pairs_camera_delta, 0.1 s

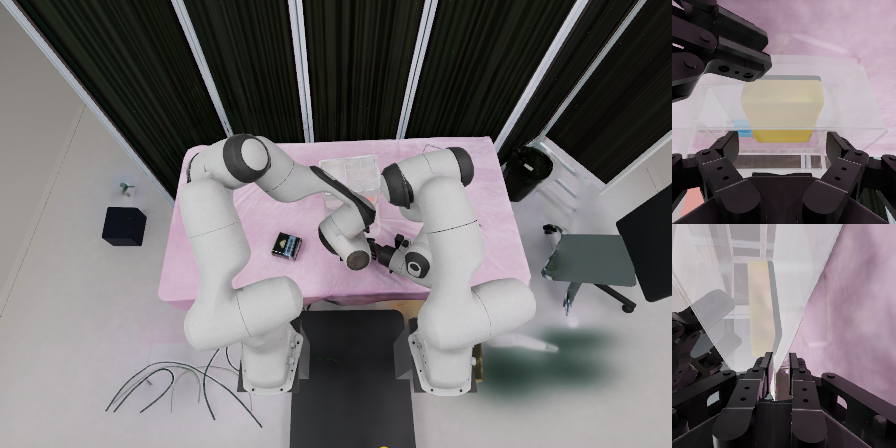R 79 68 1374, -82 -37 43, 19 54 82, 14. L 43 -4 1357, -6 -33 94, -99 10 -3, 78. Camera 1323, -2 -45 -89

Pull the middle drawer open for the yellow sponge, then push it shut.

R: rotation rx=+0.0 ry=+0.0 rz=-0.1 grip=-14 | L: position x=+1 y=-3 z=-14 rotation rx=+0.2 ry=+0.1 rz=+0.1 grip=+1
